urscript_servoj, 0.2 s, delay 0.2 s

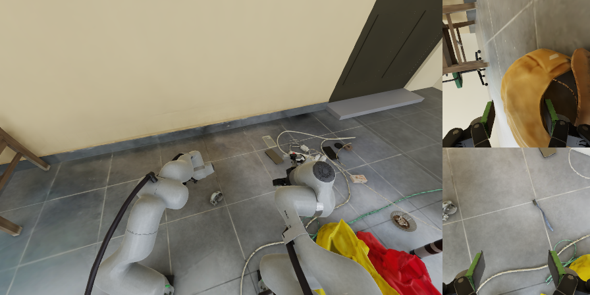R joints -3 -63 -7 -160 -4 124 -7, 347 -360 399, 46 -1 -89, 2 -100 2, 88. L joints -19 50 -2 -90 57 92 -52, 598 314 74, -7 92 -38, 0 -38 -92, 70. Camera -123 -32 1154, 70 -3 -72, -5 -100 -1
servoj([-0.0541, -1.0919, -0.1220, -2.7909, -0.0633, 2.1697, -0.1221]) # right
rq_move(0) # right
servoj([-0.3398, 0.8804, -0.0294, -1.5726, 1.0012, 1.6023, -0.9157]) # left
rq_move(52) # left

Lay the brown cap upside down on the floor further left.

servoj([-0.3430, 0.8727, -0.0201, -1.5874, 1.0043, 1.6262, -0.9440]) # left
rq_move(168) # left
